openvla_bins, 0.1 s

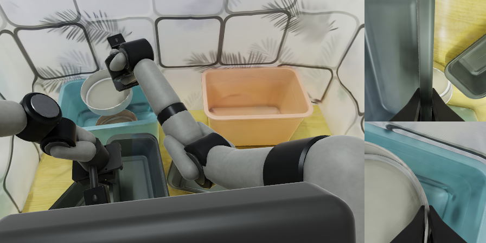R -161 -125 848, -22 8 97, 89 -38 24, 4. L -163 136 649, 16 62 77, -96 27 -1, 9. Camera 790, -3 -65 -76

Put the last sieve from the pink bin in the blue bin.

128 134 135 124 128 131 0 128 128 128 128 128 128 0
